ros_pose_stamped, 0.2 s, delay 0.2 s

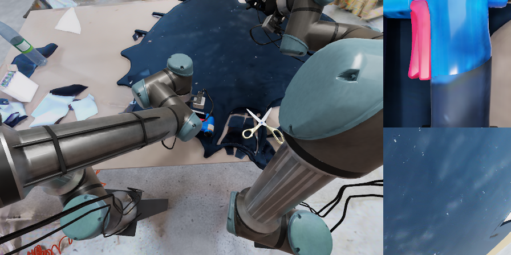R 781 -217 284, 69 31 -65, 14 83 54, 88. L 382 78 67, -15 9 -98, -98 13 16, 48. Camera 70 -23 741, 39 7 -92, 7 -100 -5
right_pose: {position: {x: 0.7808, y: -0.2166, z: 0.2845}, orientation: {x: 0.170, y: 0.893, z: 0.239, w: 0.342}}
right_gripper: {position: 0.0876}
left_pose: {position: {x: 0.3818, y: 0.0777, z: 0.0666}, orientation: {x: 0.656, y: -0.750, z: -0.082, w: 0.028}}
left_gripper: {position: 0.0483}

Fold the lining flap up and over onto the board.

right_pose: {position: {x: 0.7807, y: -0.2165, z: 0.2844}, orientation: {x: 0.170, y: 0.893, z: 0.239, w: 0.342}}
left_pose: {position: {x: 0.4040, y: 0.0767, z: 0.0467}, orientation: {x: 0.653, y: -0.756, z: 0.001, w: -0.042}}
left_gripper: {position: 0.0079}
